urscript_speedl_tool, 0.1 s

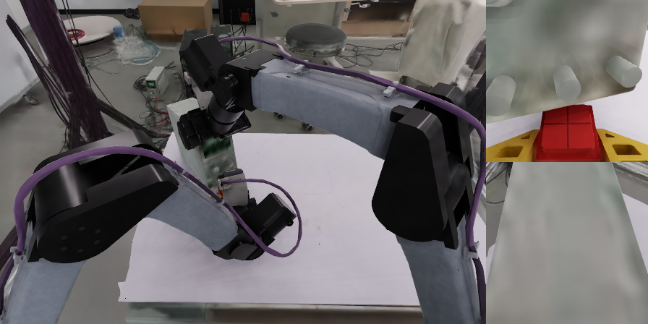R -72 381 479, -30 80 52, 86 -1 50, 82. L -39 527 421, -30 30 90, 95 0 32, 32. Camera 552, 0 70 71, 100 0 0

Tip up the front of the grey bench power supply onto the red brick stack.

speedl(in_tool([-0.025, 0.000, 0.010, -0.02, 0.10, -0.02]), a=5) # right
rq_move(143) # right
speedl(in_tool([0.000, 0.000, 0.000, 0.00, 0.00, 0.00]), a=5) # left
rq_move(255) # left
